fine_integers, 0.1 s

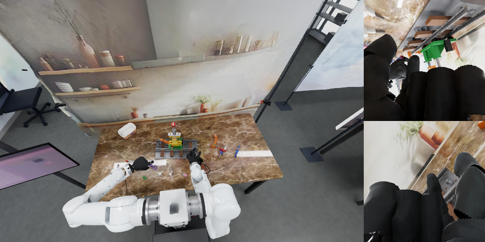R 459 -199 114, 64 -70 -32, -72 -69 4, 34, tips 4 -119 209, 13 -166 194, -24 -127 100, -12 -128 91, 9 -120 81. L 367 195 125, 6 -55 -83, 67 -59 44, 30, tips -26 124 203, -14 157 195, -28 125 101, -16 123 93, 2 118 87. Camera -116 -40 1262, 62 -4 -79, -9 -100 -2
45869,-19867,11441,20495,-8396,14452,3402,390,-11923,20933,1286,-16635,19405,-2416,-12680,9983,-1239,-12845,9134,871,-11994,8145,36678,19481,12543,23838,9492,-2060,2972,-2551,12449,20318,-1423,15663,19468,-2832,12524,10054,-1629,12272,9284,228,11782,8652

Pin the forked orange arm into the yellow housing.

47247,-23288,10423,20628,-10178,13017,3692,400,-11931,20928,1290,-16627,19401,-2416,-12680,9983,-1239,-12845,9134,871,-11994,8145,35626,21881,10777,23744,10242,-4019,3192,-2504,12487,20305,-1396,15609,19439,-2835,12526,10052,-1629,12273,9284,227,11782,8652
